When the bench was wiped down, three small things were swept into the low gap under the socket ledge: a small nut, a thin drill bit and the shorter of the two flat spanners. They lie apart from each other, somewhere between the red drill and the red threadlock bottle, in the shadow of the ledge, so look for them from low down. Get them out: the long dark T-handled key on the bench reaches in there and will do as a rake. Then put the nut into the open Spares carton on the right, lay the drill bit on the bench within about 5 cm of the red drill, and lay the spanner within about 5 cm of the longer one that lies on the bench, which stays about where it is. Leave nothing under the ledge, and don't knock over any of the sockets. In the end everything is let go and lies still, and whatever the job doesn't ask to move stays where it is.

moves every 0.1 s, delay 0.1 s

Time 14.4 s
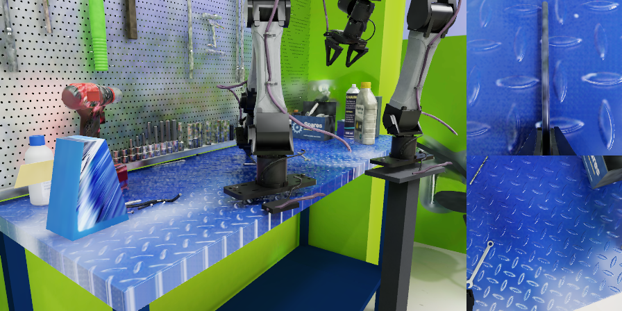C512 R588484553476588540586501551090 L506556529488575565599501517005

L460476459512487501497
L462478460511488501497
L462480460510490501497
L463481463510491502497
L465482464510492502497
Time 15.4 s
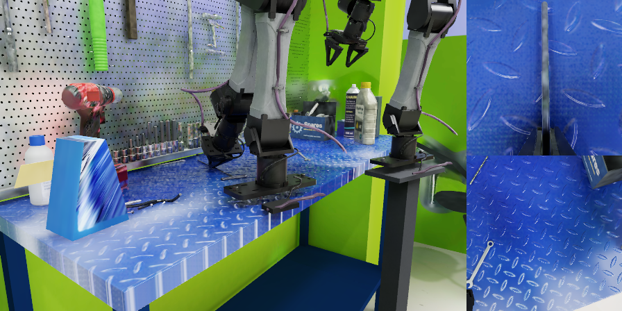C512 R588484553476588540586501551090 L481556493467573560587500549005

L493503518506503503497
L497502513504503502497
L500501508503503501497
L503502503501504499497
L504502502500504499497
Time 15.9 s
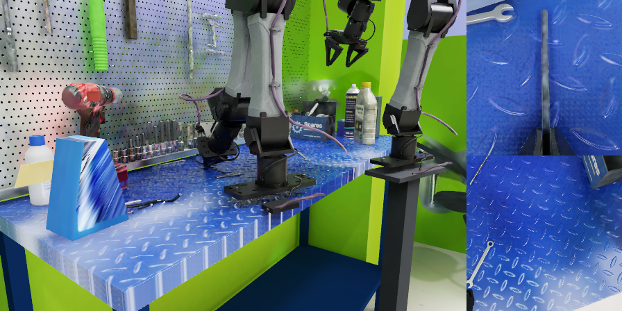C512 R588484553476588540586501551090 L478556498464568564587500550005

L504503501500504499497
L504503501500503499497
L504503501500503499497
L504503500499503499497
L502503504499504499497
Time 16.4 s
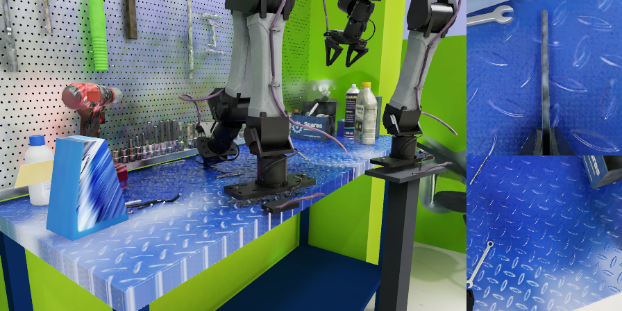C512 R588484553476588540586501551090 L478556498464568564587500550004

L500504509498504498497
L497503514499504498497
L496502515498504498497
L500500500500500500497
L500500500
L504499494
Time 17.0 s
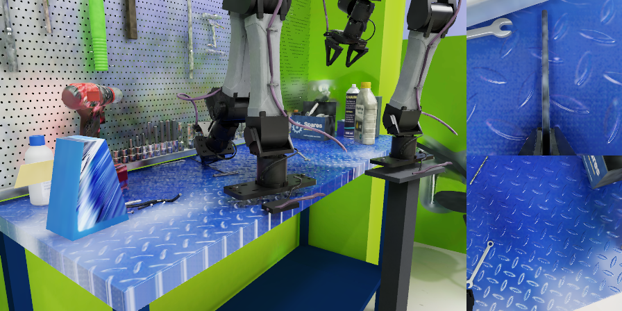C512 R588484553476588540586501551090 L476556501464568564587500550004

L503499494
L503499496
L503499498
L503499498
L503498500499501498497
L502497503499500497497
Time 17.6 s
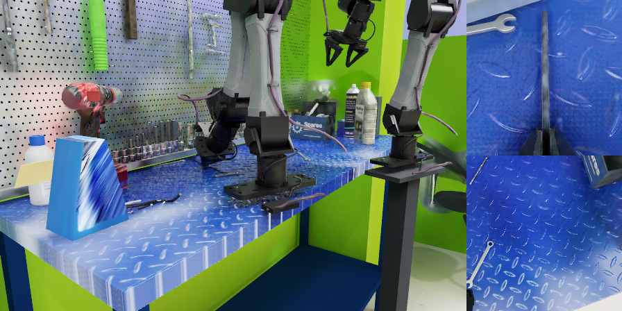C512 R588484553476588540586501551090 L476556499463568563586500551004

L500497510499502498497
L498498516500505499497
L496498518501505500497
L496499519501506500497
L496498520501506500497
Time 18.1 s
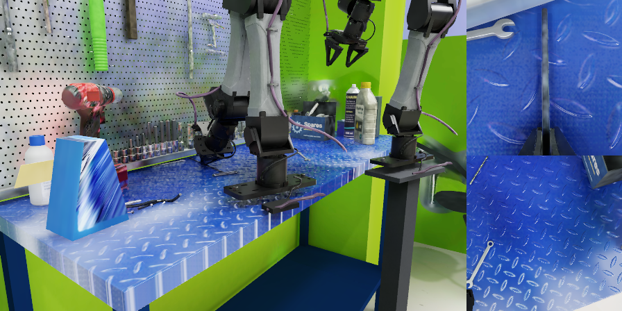C512 R588484553476588540586501551090 L475556502464570562586500551004

L496498520501507499497
L498498521501509499497
L501498520501511500497
L506499521502517500497
L510499523502522499497
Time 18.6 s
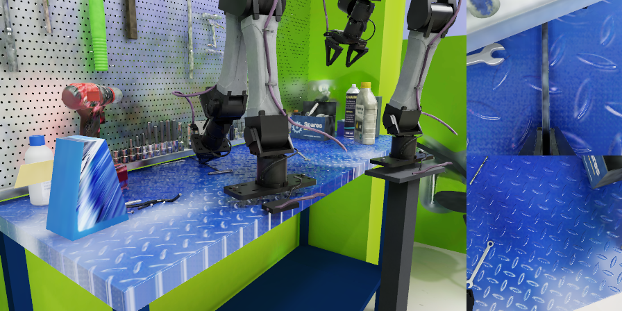C512 R588484553476588540586501551090 L473556507468570564589500545004

L511500524502524499497
L512500524501525499497
L512500524502524499497
L511500523502523498497
L517499522502519498497
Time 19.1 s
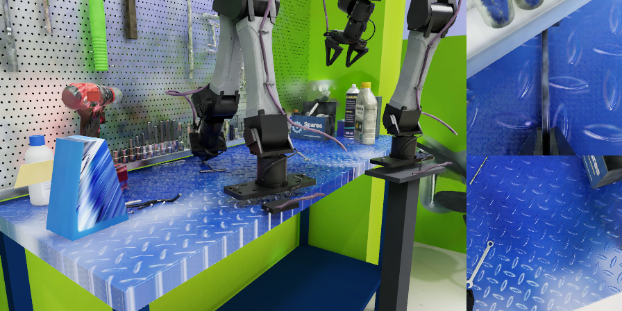C512 R588484553476588540586501551090 L474556514483571569597499525004

L500500500500500500497
L500500500500500500497
L500501496
L502500499
hold
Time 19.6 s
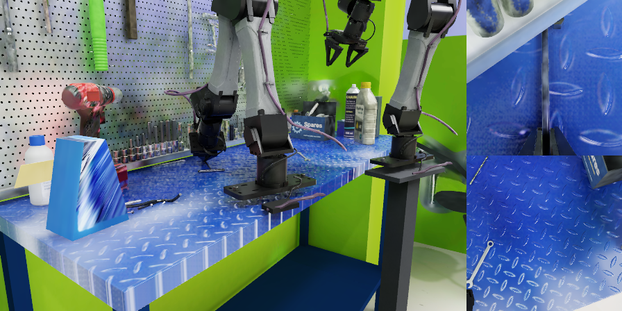C512 R588484553476588540586501551090 L474556515483570569597500524004

hold
L502499502498501498497
L504498505496503497497
L505498511497507497497
L506498517498511498497
L511500518500512499497
L517501518500512500497
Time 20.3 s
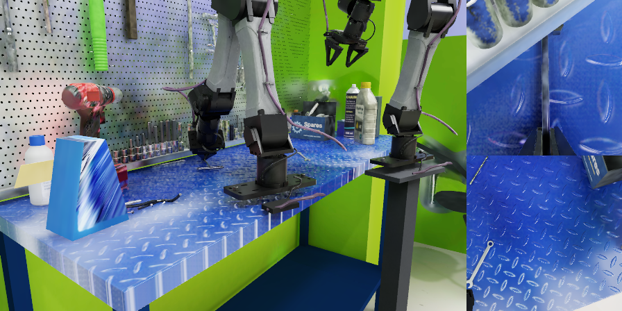C512 R588484553476588540586501551090 L474556516486573567598499522004

L524500515501511500497
L529499513501510500497
L530498513501509500497
L530499511501509499497
L531499510501509499497
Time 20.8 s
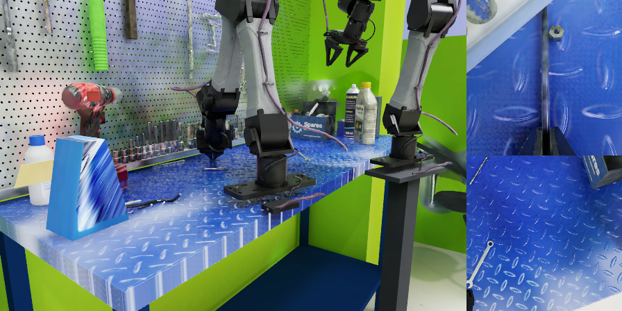C512 R588484553476588540586501551090 L481556520492574567599500512004

L533498510502509499497
L534498510502508498497
L533499509501508498497
L532498509501508498497
L533499509501508498497
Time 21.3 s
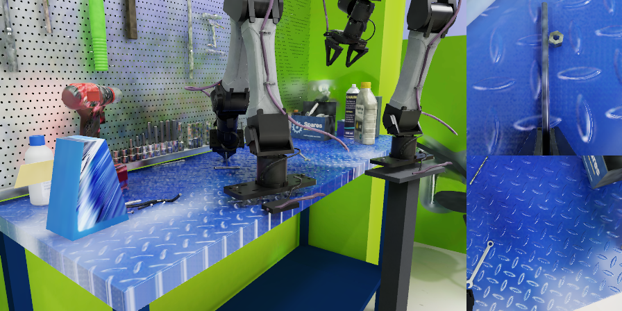C512 R588484553476588540586501551090 L492556524497574567600500504005

L527496507501508498497
L522495505501507498497
L508487500501506498497
L499479497502505498497
L492479490502502498497
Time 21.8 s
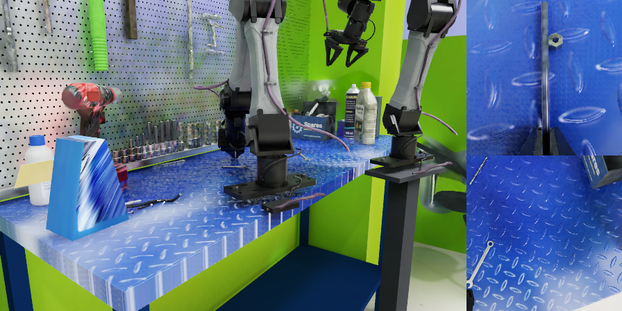C512 R588484553476588540586501551090 L499556524502575566600499498004

L487480486504498499497
L479482477507494501497
L473482471508492502497
L466483465509490503497
L463483463509489503497
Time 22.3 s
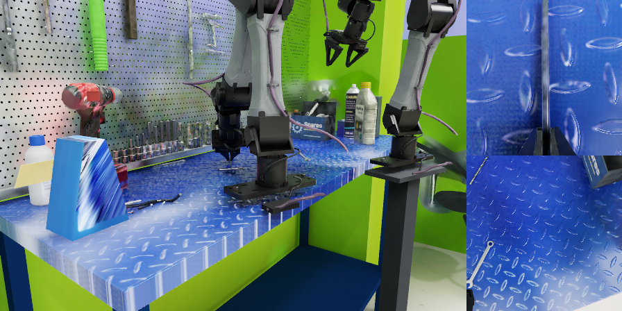C512 R588484553476588540586501551090 L492555509498578562600496508004

L463483462509489504497
L463484462509490504497
L463483463509490505497
L462483465509491505497
L460483466508491506497
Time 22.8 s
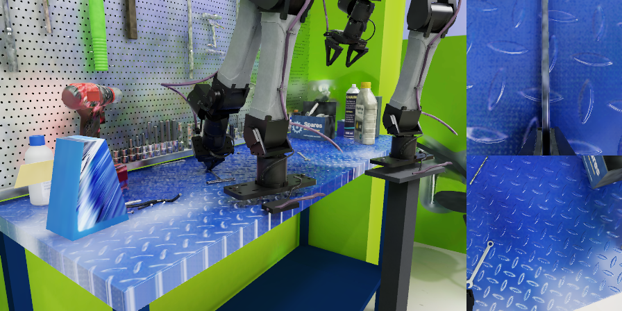C512 R588484553476588540586501551090 L477556482482579559594495535005

L458484466508491507497
L455482468508492508497
L453481469508492509497
L459482478507494510497
L463483487505495510497
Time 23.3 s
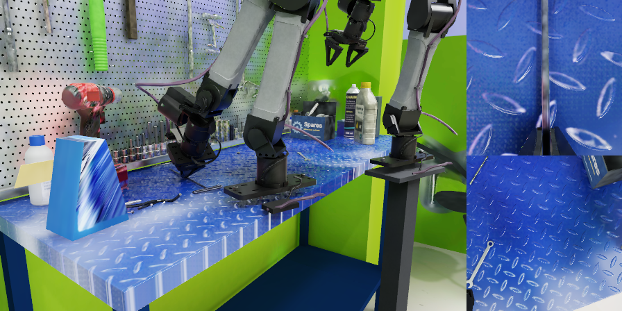C512 R588484553476588540586501551090 L465556464471578556584493554005

L467487500505498511497
L466490507505499512497
L471496511504501511497
L478502511503501508497
L500500500500500500497
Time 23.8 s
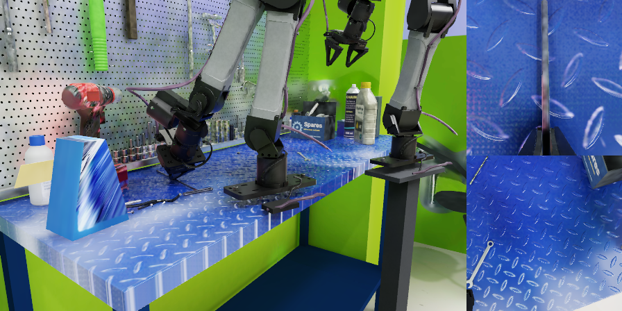C512 R588484553476588540586501551090 L459556462466575557582494557004

L500500500
L507497495
L504492495
L501492496
L499493498
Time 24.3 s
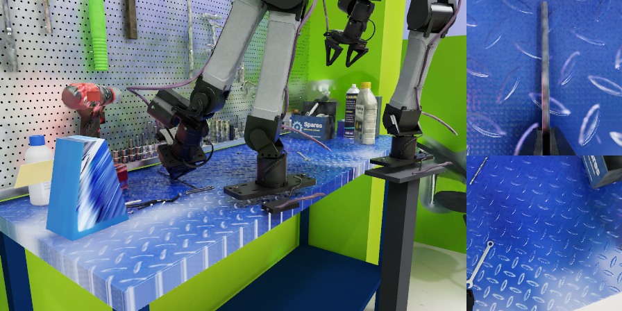C512 R588484553476588540586501551090 L460556462467576556582493557004

L495494500
L494494501
L494494501
L493494501
L489493501497500504497
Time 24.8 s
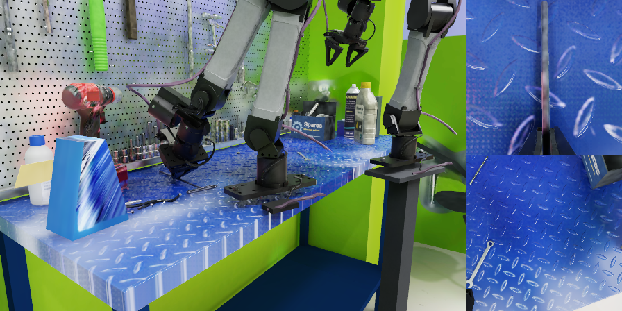C512 R588484553476588540586501551090 L461556461468577556581492557004

L485491500494499506497
L479490506496499507497
L473490511498498508497
L472492515501498507497
L471492517502498506497
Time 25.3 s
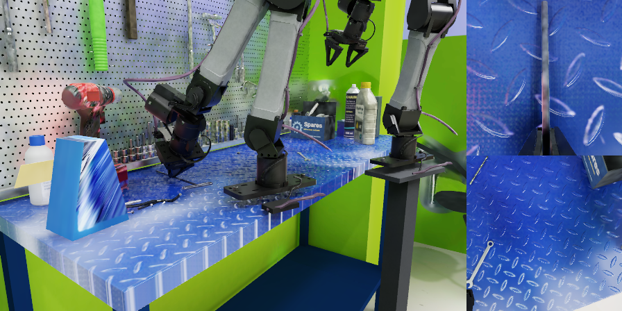C512 R588484553476588540586501551090 L458555462468579552582495558004

L473493518502499506497
L475493518502499506497
L477493518502500506497
L479493517503500505497
L479493518503500505497
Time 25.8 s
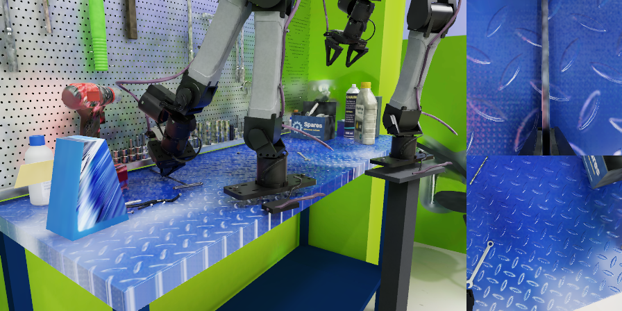C512 R588484553476588540586501551090 L453556467468579552582496557004

L480493518503500505497
L481494519503501505497
L482494518503501505497
L485493515503501505497
L488493511503501505497
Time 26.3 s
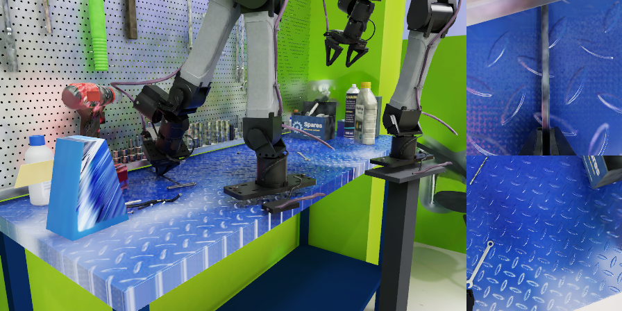C512 R588484553476588540586501551090 L449556471468579552582496556004

L489493509503500504497
L490493509503500504497
L490493509503500504497
L490493508503500504497
L491493508503500504497
L492493506502500504497
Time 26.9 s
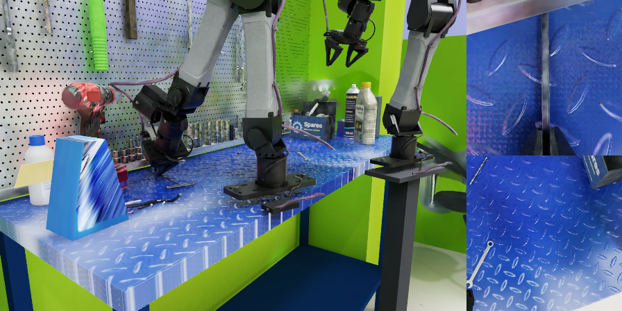C512 R588484553476588540586501551090 L448556472468579552582497557004

L493493505502500504497
L493493504502501504497
L494493504502501503497
L495494504502501503497
L497496503
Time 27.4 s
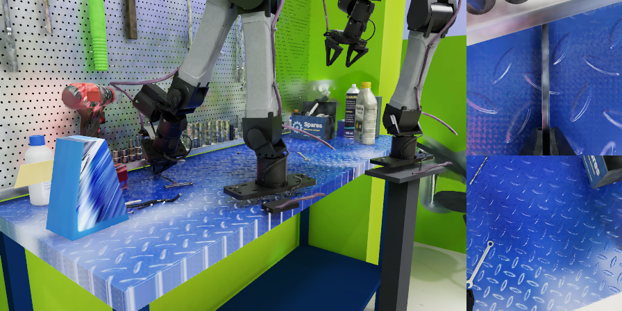C512 R588484553476588540586501551090 L446555473466578552582498557004

L499498501
L499498501
L499498501
L500498502
L500498502
L500499501
hold
L500498501
L500499502
L500499502
L500499502
hold
L502500501501507499497
L505502501500514498497
L503501501500518498497
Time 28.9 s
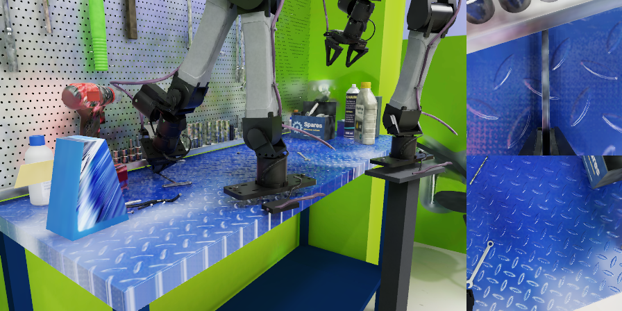C512 R588484553476588540586501551090 L447555474468577555585498552004

L501501499498517498497
L501501498498517497497
L501501499498516496497
L501501500498515496497
L502502500498514496497
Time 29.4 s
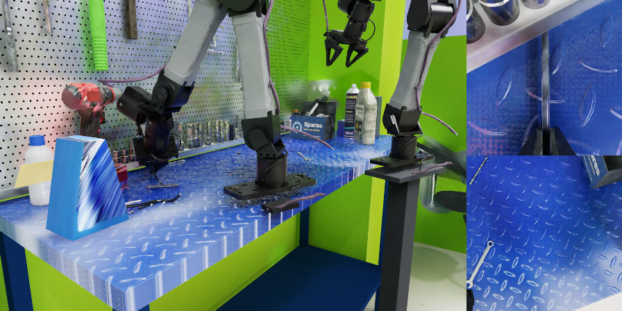C512 R588484553476588540586501551090 L443555474478578559593500536004

L503502500499513496497
L503503500499513495497
L503503501499512495497
L501503500498510495497
L499505498497506495497
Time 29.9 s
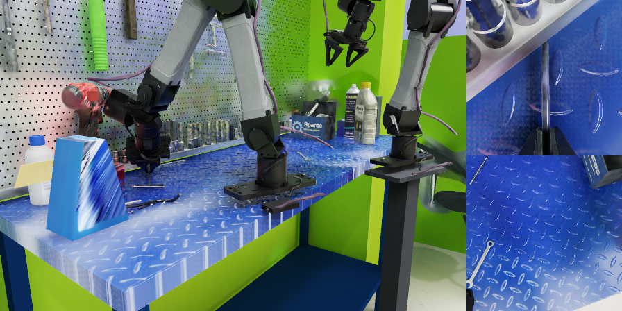C512 R588484553476588540586501551090 L441555476487578562598500520004

L497506496497503496497
L497505495497501496497
L498504495497499496497
L499503494497498496497
L499503494497498496497
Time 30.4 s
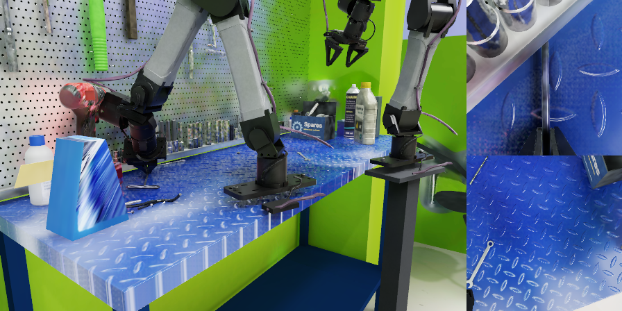C512 R588484553476588540586501551090 L440556477490578562599500515004

L499503494497498496497
L499503494497497496497
L499503495497497497497
L500503495498498498497
L500502495498498498497
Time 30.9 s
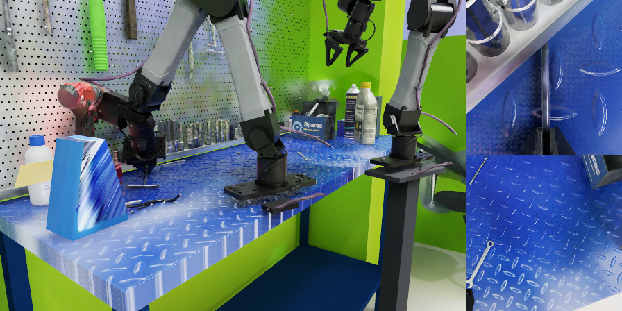C512 R588484553476588540586501551090 L440556476492578562599499515004

L500502496498498499497
L500502497
L501502498
L501501498
L501501498
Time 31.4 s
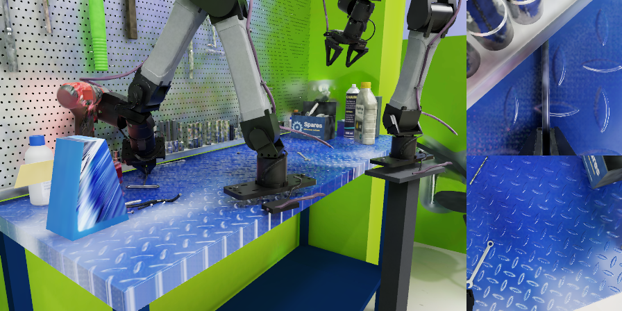C512 R588484553476588540586501551090 L440556476492579561599498517004

L501501498
L501501498
L501501499
hold
L501501499
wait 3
R488505502502500500500 L503501503499501500497
R477510503503499501500 L506501507500503500497
R457522502504496501500 L510501512500505500497
R444528501504494502500 L513500517500507500497
R435533498505492502500 L516500521500508500497
R432534498504491503500 L520500526500511500497
